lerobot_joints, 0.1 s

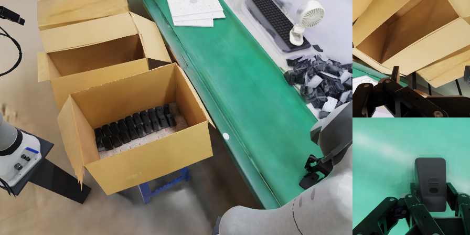R joints -11 16 -16 -141 3 140 -10, 351 -678 23, -27 9 -96, 34 94 0, 43. L joints 2 -63 9 -161 5 126 7, 350 533 397, 49 1 -87, 0 100 1, 87. Camera -73 -268 962, 44 18 -88, 39 -92 0
{"right_j1.pos": -11.2, "right_j2.pos": 16.5, "right_j3.pos": -16.4, "right_j4.pos": -140.8, "right_j5.pos": 3.1, "right_j6.pos": 140.3, "right_j7.pos": -9.8, "right_grip.pos": 49, "left_j1.pos": 2.0, "left_j2.pos": -63.5, "left_j3.pos": 8.8, "left_j4.pos": -160.7, "left_j5.pos": 5.3, "left_j6.pos": 126.1, "left_j7.pos": 7.2, "left_grip.pos": 100}

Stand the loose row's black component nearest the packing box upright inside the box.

{"right_j1.pos": -11.2, "right_j2.pos": 16.5, "right_j3.pos": -16.4, "right_j4.pos": -140.8, "right_j5.pos": 3.1, "right_j6.pos": 140.3, "right_j7.pos": -9.8, "right_grip.pos": 3, "left_j1.pos": 2.0, "left_j2.pos": -63.5, "left_j3.pos": 8.8, "left_j4.pos": -160.7, "left_j5.pos": 5.3, "left_j6.pos": 126.1, "left_j7.pos": 7.2, "left_grip.pos": 100}
